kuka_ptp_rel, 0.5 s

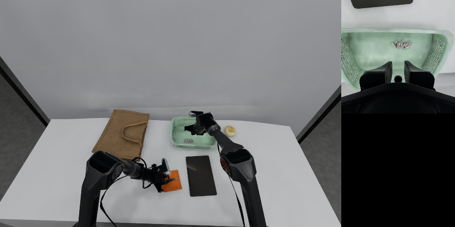R joints 15 138 -117 1 52 19, 532 -114 143, 33 11 -94, -2 99 11, 20. L joints -28 125 -47 68 -23 -28, 298 47 39, 20 -54 -82, 94 33 1, 25. Camera -89 -12 989, 67 4 -74, 4 -100 -2

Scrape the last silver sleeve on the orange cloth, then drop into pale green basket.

R: GRIP(20.2)
L: PTP_REL {A1 5.98, A2 -10.09, A3 6.66, A4 14.32, A5 -1.32, A6 -9.56}
L: GRIP(25.5)
